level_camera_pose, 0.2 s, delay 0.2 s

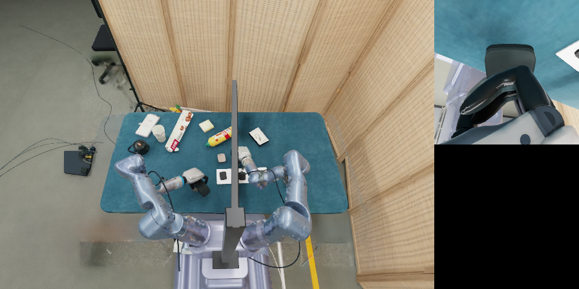R 88 1172 613, -59 80 -12, -20 0 98, 69, tips -26 87 120, -39 145 132, -35 80 77, -48 80 63, -63 77 56. L -100 1185 460, 38 81 -45, 76 0 66, 46, tips 14 95 112, 33 136 133, 34 76 83, 44 79 65, 61 78 58. Camera 1266, -1 85 53, 100 1 0
R522793403441580488480500598069t500500500i500500500m500500500r500500500l500500500 L475796365538581455576500566046t500500500i500500500m500500500r500500500l500500500

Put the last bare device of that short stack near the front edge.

R511796410438578489482500598075t500501499 L475796365538581455576500565029i500499500
